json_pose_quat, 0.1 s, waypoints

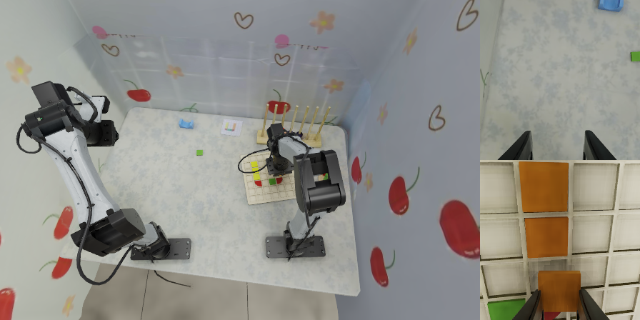R 280 -205 32, 9 -12 -99, 13 -98 13, 24. L 260 331 325, 51 1 -86, 1 -100 -1, 34. Camera -168 -46 914, 50 0 -87, -1 -100 -1
{"right": {"position": [0.280, -0.205, 0.032], "rotation": [0.062, 0.995, 0.068, 0.040], "gripper": 0.024}, "left": {"position": [0.260, 0.331, 0.325], "rotation": [0.005, -0.964, -0.004, -0.265], "gripper": 0.034}}

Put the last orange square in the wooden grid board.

{"right": {"position": [0.280, -0.204, 0.027], "rotation": [0.047, 0.996, 0.068, 0.033], "gripper": 0.018}, "left": {"rotation": [0.008, -0.964, -0.004, -0.265], "gripper": 0.033}}
